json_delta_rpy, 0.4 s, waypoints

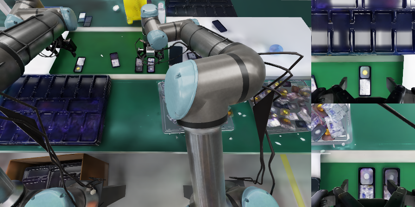R 708 23 55, -1 0 -100, 0 100 0, 88. L 689 483 129, 0 0 -100, 1 100 0, 88. Camera 75 2 741, 46 -1 -89, 0 -100 1

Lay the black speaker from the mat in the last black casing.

{"right": {"position": {"x": -17.3, "y": 0.6, "z": 70.1}, "rotation": {"roll": 0.1, "pitch": -0.2, "yaw": 0.0}}, "left": {"position": {"x": 0.0, "y": 0.0, "z": -0.4}}}
